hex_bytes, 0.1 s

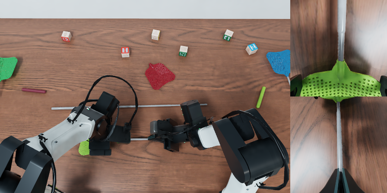R 8 870 225, -86 51 0, 0 0 100, 6. L -156 864 222, 0 100 4, 1 4 -100, 85. Camera 893, -2 91 41, 100 2 0

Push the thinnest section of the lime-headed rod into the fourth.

8188087FE8058187F7FE27FB8028027F77F37FD2CD
